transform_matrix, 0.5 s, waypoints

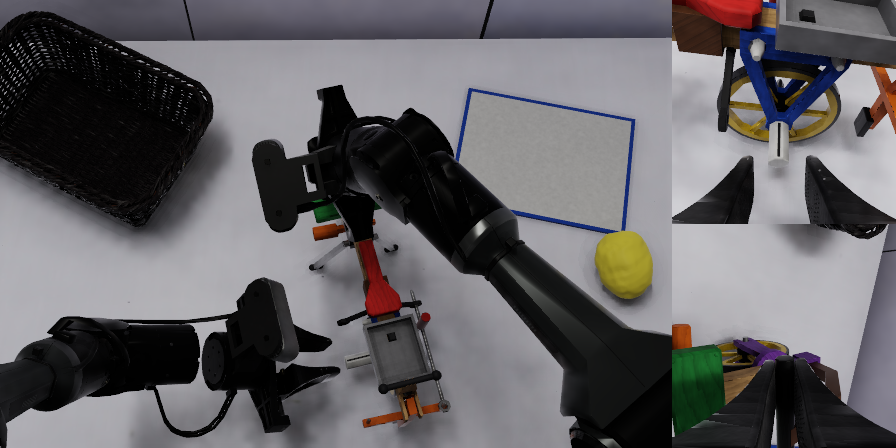R 418 32 195, 44 32 -84, 83 22 52, 9. L 247 31 81, 16 -83 -54, -96 -26 11, 27. Camera 28 14 931, 40 0 -92, 1 -100 0
right matrix: -0.348 0.827 0.442 0.418 0.922 0.215 0.322 0.032 0.171 0.519 -0.837 0.195; gripper: 0.009
left matrix: 0.228 -0.960 0.164 0.247 -0.501 -0.260 -0.826 0.031 0.835 0.106 -0.540 0.081; gripper: 0.027

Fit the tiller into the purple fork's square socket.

right matrix: -0.356 0.828 0.433 0.418 0.919 0.224 0.326 0.033 0.172 0.514 -0.840 0.195; gripper: 0.000
left matrix: 0.230 -0.960 0.157 0.246 -0.521 -0.258 -0.814 0.028 0.822 0.105 -0.560 0.072; gripper: 0.028
